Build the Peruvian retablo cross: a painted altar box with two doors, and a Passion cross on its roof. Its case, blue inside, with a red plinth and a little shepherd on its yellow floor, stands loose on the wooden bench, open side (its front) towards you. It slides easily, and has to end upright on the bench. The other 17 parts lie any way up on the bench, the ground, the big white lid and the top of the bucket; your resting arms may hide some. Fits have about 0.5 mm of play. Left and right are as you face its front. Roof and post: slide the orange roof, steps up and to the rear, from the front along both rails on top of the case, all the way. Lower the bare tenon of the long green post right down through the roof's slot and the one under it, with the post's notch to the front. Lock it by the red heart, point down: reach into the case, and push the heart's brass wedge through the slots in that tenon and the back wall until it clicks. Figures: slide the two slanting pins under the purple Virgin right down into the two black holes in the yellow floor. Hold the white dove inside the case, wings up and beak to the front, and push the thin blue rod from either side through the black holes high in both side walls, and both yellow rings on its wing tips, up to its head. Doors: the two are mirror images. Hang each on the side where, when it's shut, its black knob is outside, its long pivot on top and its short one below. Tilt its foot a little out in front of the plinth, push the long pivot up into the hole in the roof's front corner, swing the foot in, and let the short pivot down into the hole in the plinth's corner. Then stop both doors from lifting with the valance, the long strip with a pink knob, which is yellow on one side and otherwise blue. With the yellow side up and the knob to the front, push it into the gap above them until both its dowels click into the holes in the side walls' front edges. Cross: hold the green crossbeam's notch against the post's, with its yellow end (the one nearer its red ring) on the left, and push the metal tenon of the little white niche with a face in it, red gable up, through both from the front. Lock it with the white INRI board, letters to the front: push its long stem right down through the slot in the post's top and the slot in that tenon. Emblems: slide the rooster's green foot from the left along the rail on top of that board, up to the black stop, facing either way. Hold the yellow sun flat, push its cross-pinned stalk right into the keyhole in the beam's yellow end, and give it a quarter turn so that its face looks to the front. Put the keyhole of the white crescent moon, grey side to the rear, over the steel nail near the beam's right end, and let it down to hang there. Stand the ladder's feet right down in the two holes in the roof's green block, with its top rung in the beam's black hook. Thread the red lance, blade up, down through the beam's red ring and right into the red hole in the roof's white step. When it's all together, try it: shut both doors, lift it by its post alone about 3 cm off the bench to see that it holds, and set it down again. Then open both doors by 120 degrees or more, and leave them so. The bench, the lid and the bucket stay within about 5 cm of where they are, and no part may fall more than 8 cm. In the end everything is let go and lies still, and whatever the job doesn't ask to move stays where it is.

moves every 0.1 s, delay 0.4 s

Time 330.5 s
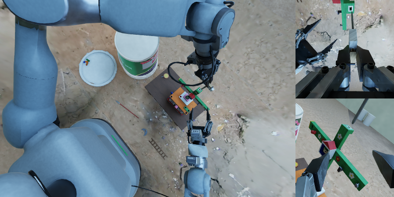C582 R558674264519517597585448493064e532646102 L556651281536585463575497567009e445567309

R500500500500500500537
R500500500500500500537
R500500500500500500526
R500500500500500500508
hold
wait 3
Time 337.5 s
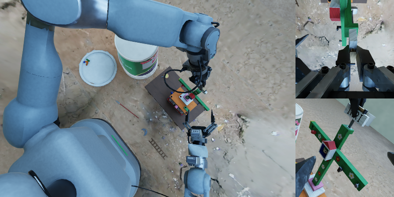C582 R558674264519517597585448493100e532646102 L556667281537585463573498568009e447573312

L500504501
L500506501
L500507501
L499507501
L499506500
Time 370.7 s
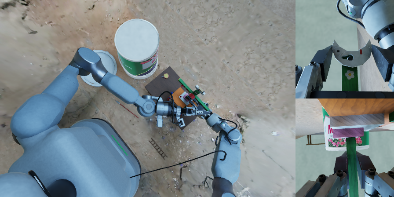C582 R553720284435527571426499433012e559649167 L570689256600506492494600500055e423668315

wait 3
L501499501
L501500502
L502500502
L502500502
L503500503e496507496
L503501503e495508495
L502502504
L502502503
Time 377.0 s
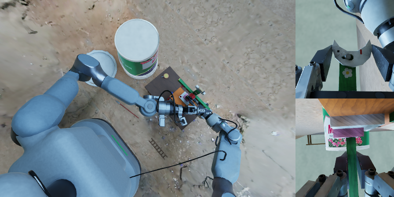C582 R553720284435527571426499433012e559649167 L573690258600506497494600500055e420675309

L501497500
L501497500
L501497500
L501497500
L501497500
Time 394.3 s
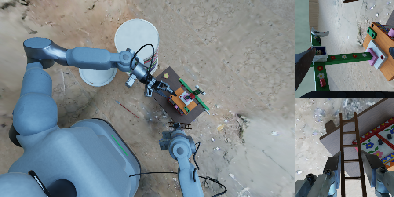C582 R541729244517593531472474592031e551654135 L530697277577541451459590511101e382654319

R509476517499490488490e515481523
R507479515500492490490
R506481514499492491490
R509476517498489488490
R507480515500492491490e510480516
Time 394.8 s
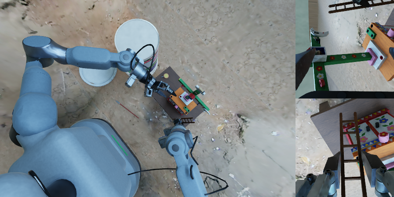C582 R546718252529590534454482587031e555650142 L529697277577541451459590511101e382653320

R506485512500494493490e510477513
R508485512499493492490
R508485512499494493490
R508492510499496495490 Le501494503
R508495510500497497490e506482509 Le501494503
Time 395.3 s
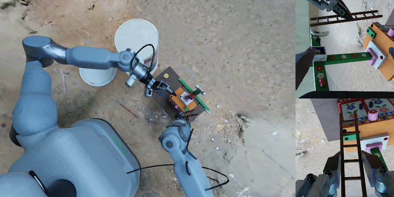C582 R550710258538585537441492580031e560644151 L529697277577541451459590511101e383652320

R507497508500498498490e506479508
R507496504499499497490
R504500504
R504502504
R505502504e503486504
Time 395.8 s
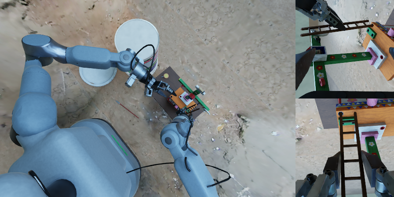C582 R554706264542582539434497575031e562637155 L529697277577541451459590511101e383651320

R505502505e504483504
R507501505
R504501502
hold
hold
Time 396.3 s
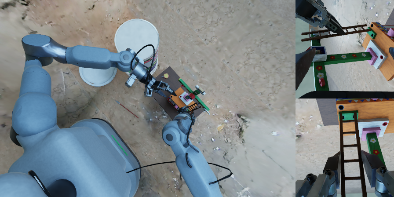C582 R556706266542582539434498575031e563633157 L529697277577541451459590511101e383651320

hold
R500501502
R502503504
R503504505500499501490
R504505505e502491504
R503503502e502491504
R503500501
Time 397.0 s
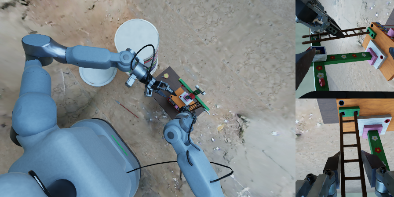C582 R557707267543582539434499575031e564631159 L529697277577541451459590511101e383651320

hold
hold
hold
hold
R499501500
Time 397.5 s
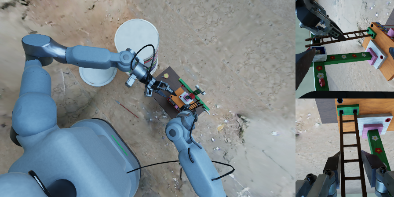C582 R558708268542582539433498575031e564629160 L529697277577541451459590511101e383651320

R499502500
R499503500
R499503500
R500504499e501490504
R500503500e502488504
R500502499
R500502500
R500503500
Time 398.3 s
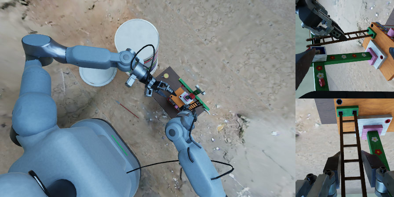C582 R558710268541582539434498575031e564629160 L529697277577541451459590511101e383651320

R500503499
R499504499e501493504
R499504499e501491505
R499502499
R500500500
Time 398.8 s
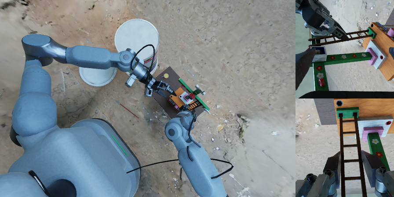C582 R558710268542582539433498575031e565626161 L529697277577541451459590511101e383651320

hold
hold
hold
hold
R500500500500500500515 L500500500500500500460
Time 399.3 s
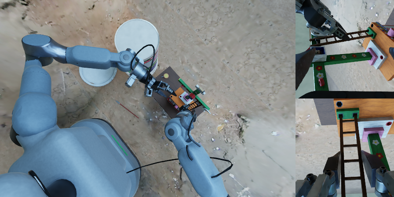C582 R558711268542582539434498575031e565625162 L529697277577541451459590511101e383651320

R500500500500500500515 L500500500500500500460
R500500500500500500513 L500500500500500500460
L500500500500500500477
L500500500500500500489
hold
hold
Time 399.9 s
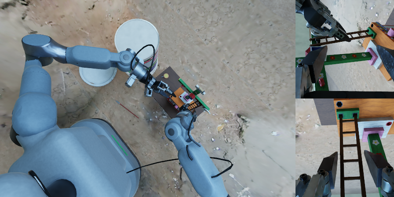C582 R558711268542582539434498575044e565624162 L529697277577541451459590511060e383651320

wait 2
R499498499 L489511501504504498500
R498497498 L478521501509508497500
R498496498 L476525504509507499500
R498494497 L477523503508507499500
R497492496e501489500 L474525503509508498500
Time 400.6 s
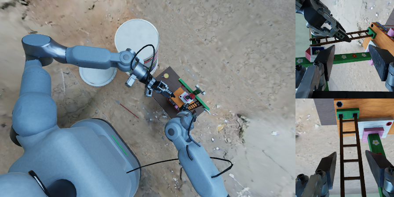C582 R558711268542582539434498575044e565624162 L528698277577540450462591515049e382651320

R497493497e501487501 L476524503508507499500
R497493498 L476524502508508499500
R496494498 L474524502510509498500e495488503
R497494497 L475524503509507499500e496487503
R497492496 L476523503509507499500
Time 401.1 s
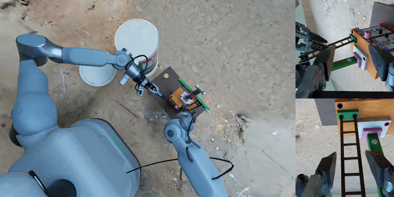C582 R557708267542582539434498575044e565622162 L516710278571546447469588535049e378648320

R496490496e500487500 L475524503509509498500
R496491497e500485501 L476523503508507499500
R498494499 L475524504509507499500
R498498499 L473525502510509498500
L476522502508507499500
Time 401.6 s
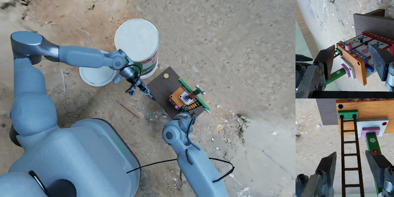C582 R555706265542582539434498575044e565619161 L505720278565552445479582553049e375645320

Re500491503 L476522502508507499500e497491502
Re500488504 L474524503510508498500e497491502
L476523503509507499500
L476522502509508499500
L474524502510509498500
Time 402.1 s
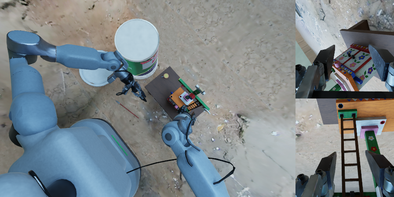C582 R554704265542582539434498575044e565616161 L493732279559559445491573568049e373643319

L475522503508507499500
Re500491504 L475522502508507499500
Re499489504 L474524502510508498500
L475522501508507499500
L475522502508507499500
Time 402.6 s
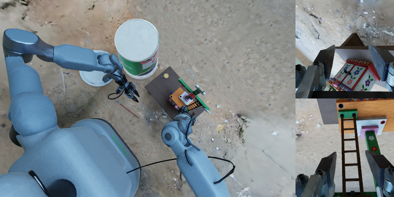C582 R554704265542582539434498575044e565613163 L479745281553567448507558581049e371640319

L473524503510509498500
L474523502509507499500
L475522502509507499500
Re499491504 L473524502510509498500
Re499490504 L475522502508507499500
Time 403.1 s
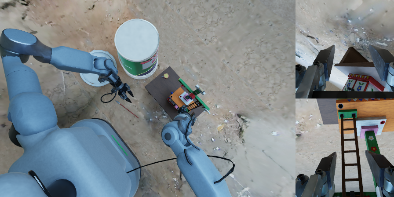C582 R554704265542582539434498575044e565610163 L467756282549573452523542588049e369639319

L475523502509507499500
L473524503511508498500
L474521501508507499500
L474522502508507499500
L475523504510508498500
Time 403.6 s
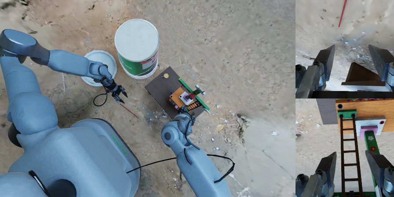C582 R554704265542582539434498575044e565608164 L455768283545579459538525589049e367638318

L475521500508507499500
Re499493503 L486512499504503499500
Re499492504 L489510499503503499500
L489512500505504499500
L488512500504503500500
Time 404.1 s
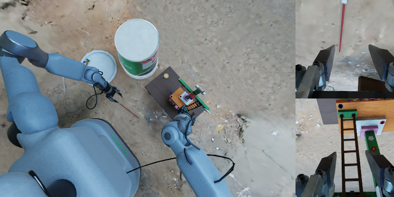C582 R554704265542582539434498575044e565607164 L443779285543584466551508586049e366639317

L491509499503503500500
L493507500503503499500
L494506499
L493506499502501500500
L494506500503502500500
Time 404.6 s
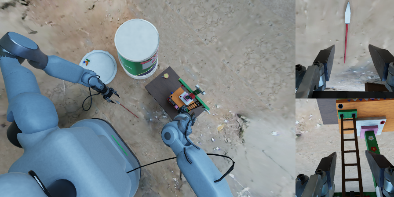C582 R554704265542582539434498575044e565606165 L438784285542585470556502583049e366639316

L494506499
Re499494503 L496505499501501500500
Re499494503 L497503500
hold
hold
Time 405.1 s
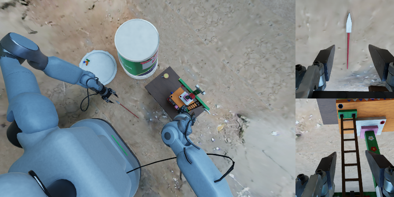C582 R554704265542582539434498575044e565605165 L435786285542586471558498581049e366640316

hold
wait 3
L503512498500500500474
L505522496500501500474
L505523495500501500483
L501513501
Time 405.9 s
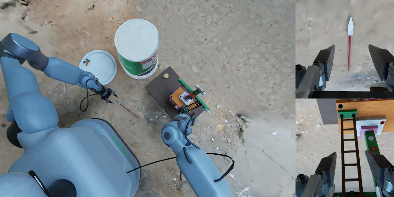C582 R554704265542582539434498575044e565604166 L434787285542586472559498581049e366642316

L500510500
L502511499
L504511497e513507504
L502509499e513504506
L501506501
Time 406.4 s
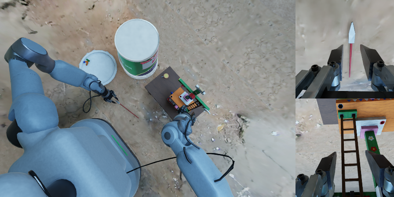C582 R554704265542582539434498575044e565604166 L436795284542586471560497580025e369648316

L502505500
L504505500
L504506499
L503506499e511503504
L501504500e510501504
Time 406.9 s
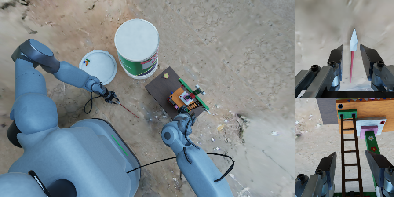C582 R554704265542582539434498575044e565604166 L437799282542586471560498580025e374651317

L500504499
L501504499
L501504500
L501504500
L501504500
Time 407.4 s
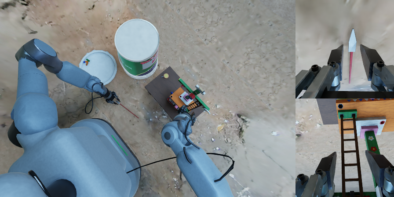C582 R554704265542582539434498575044e565604166 L438800282543586471560498580024e376652317

L501504499
L501504500
L501504499501500500476
L501505499501500500476
L500503501501499500486
L498502502501499501492
L497500503501499501492
L497500502501500501492e505501502
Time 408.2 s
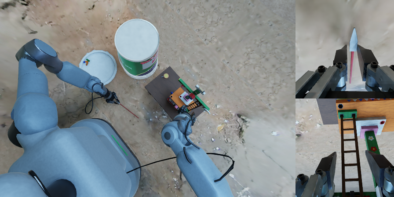C582 R554704265542582539434498575044e565604166 L439800281543586471560498580012e377652317

L498500502e505501502
L498500502
hold
hold
R499498500502501503540 L500490501
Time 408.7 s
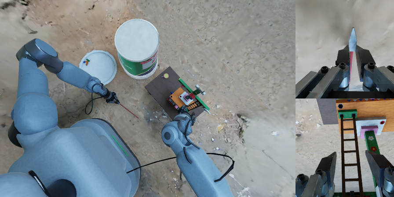C582 R554704265542582539434498575044e565604166 L439801281543586472560497580009e377651318

R498496501504503506540 L500479502
R498495500505504506540 L507470506499498500491
R497495501505503506527 L514467508498498500491
R497498499503502505515 L514476507
R498497499502502504506 L517479511499498499491
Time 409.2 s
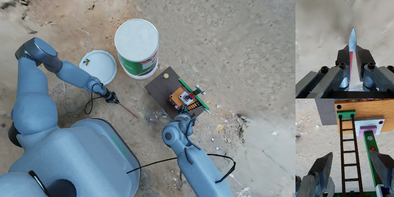C582 R554703265540582540435495576065e565604164 L438798282542586472560497580009e376650318

R496498500503502504500 L519476514499496500491
R497497500503502505500 L525472520500496499491
R497498499503502505500 L525473517499496499491
R498496500503502504500 L525473518498495499491
R497497499503502505500 L525473518498496500491
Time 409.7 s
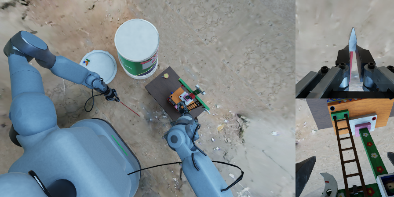C582 R553701265535583545440483578100e564606157 L443785287542586472556500583009e372641320

R498498500502501503500 L517482513
R498499500502501503500 L518480512500497499491
R497498500503502504500 L518476514499495500491
R498497499503502505500 L525470518499494499491
R498499499502501503500 L517480512500497499491
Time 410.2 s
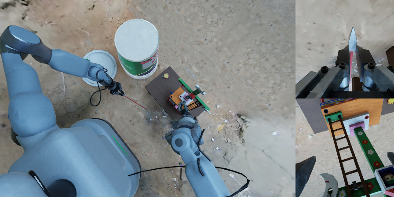C582 R552699265530583547444475579100e564607152 L454773294544586472551502586009e371635321

R498499500502501503500 L515479510500497499491
R497498500502502504500 L516474511499494500491
R498497499503502505500 L523467516499493499491
R498498500502501503500e499507492 L515478510499497499491
R498499499502502503500 L514477509500496499491
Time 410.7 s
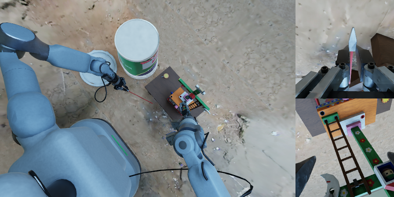C582 R551698265527582550448468579100e564608149 L461764299545586474544504590009e370632321

R497498500503502504500 L514472510499493500491
R498497499503502505500 L520465512500492499491
R498498500502501503500 L514477508500495499491
R498498500502501503500 L513476505500494499491
R497498500502502504500 L512470507500491500491
